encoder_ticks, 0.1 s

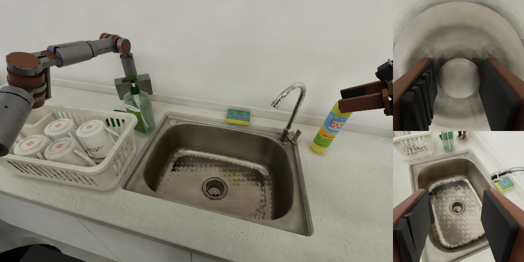R joints -25 56 88 -117 91 108 7, 524 -189 334, 28 77 -57, 94 -34 0, 37. L joints -10 55 31 -36 68 -76 135, 803 477 24, 12 8 -99, 57 -82 0, 29. Torso joints 436. Base. Head 15 42. Camera 148 22 536, 71 19 -67, 25 -97 0
1764,2687,3048,720,3082,3273,2125,37,1931,2673,2403,1638,2827,1179,3587,29,436,0,0,2048,2218,2525

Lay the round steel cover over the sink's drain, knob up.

1764,2687,3048,720,3082,3273,2125,36,1919,2673,2405,1638,2827,1160,3587,0,436,0,0,2048,2217,2523
